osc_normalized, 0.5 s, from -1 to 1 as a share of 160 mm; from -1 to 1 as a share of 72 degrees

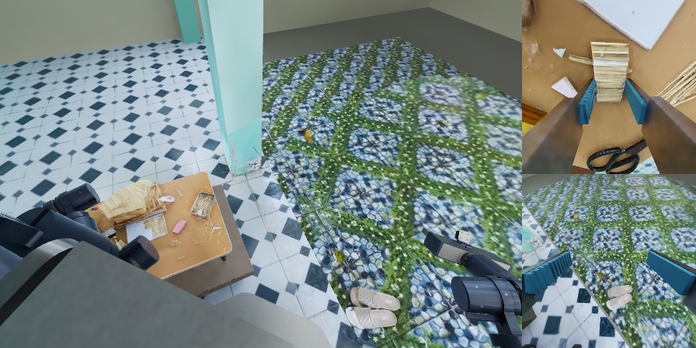R 634 -404 168, 74 0 -68, 0 -100 -1, 92. L 211 652 12, 0 0 -100, -21 -98 0, 33. Base. Head 22 52. Camera 145 29 860, 57 23 -79, 38 -93 1

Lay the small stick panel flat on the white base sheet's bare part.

[0.000, 0.000, 0.000, 0.000, 0.000, 0.000, -0.99, 0.060, -0.021, 0.243, 0.001, 0.001, -0.093, 0.35, 0.000, 0.000, 0.000, 0.000, 0.000]
